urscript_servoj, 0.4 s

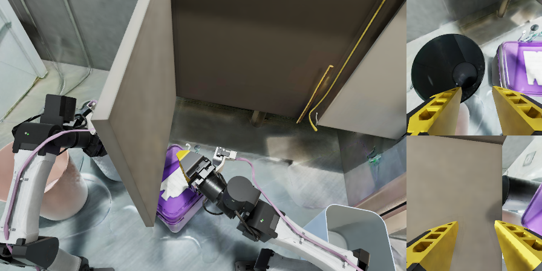R joints 58 58 61 0 14 80, 219 -27 430, 71 70 5, 15 -8 -98, 61. L joints -8 91 113 -78 19 27, 346 210 347, 49 -39 -78, -64 -76 -3, 50. Camera -111 -30 1010, 57 -8 -82, -5 -100 6
servoj([1.0172, 1.0072, 1.0603, 0.0026, 0.2415, 1.3938]) # right
rq_move(90) # right
servoj([-0.1312, 1.5795, 1.9797, -1.3616, 0.3255, 0.4722]) # left
rq_move(121) # left

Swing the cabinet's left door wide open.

servoj([0.9464, 0.9097, 0.9894, -0.0858, 0.2863, 1.3974]) # right
rq_move(93) # right
rq_move(120) # left
